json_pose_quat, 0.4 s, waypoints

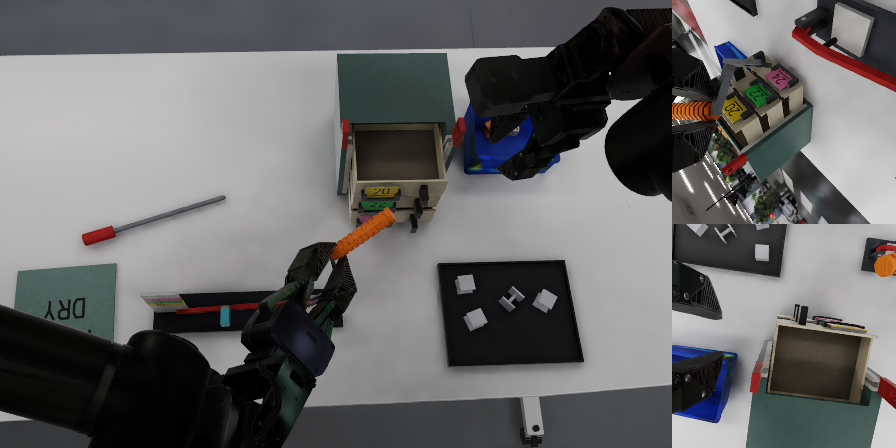R 546 -228 189, 12 18 -98, 97 17 15, 32. L 420 -22 164, 84 -40 -38, 55 62 56, 18. Camera 174 11 858, 38 -4 -92, -2 -100 4
{"right": {"position": [0.546, -0.228, 0.189], "rotation": [0.013, -0.635, -0.765, -0.106], "gripper": 0.032}, "left": {"position": [0.420, -0.022, 0.164], "rotation": [0.555, 0.431, 0.709, 0.056], "gripper": 0.018}}

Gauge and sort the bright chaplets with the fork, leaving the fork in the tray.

{"right": {"position": [0.506, -0.208, 0.219], "rotation": [0.076, -0.679, -0.725, -0.086]}, "left": {"position": [0.415, -0.037, 0.169], "rotation": [0.582, 0.479, 0.653, 0.068], "gripper": 0.000}}
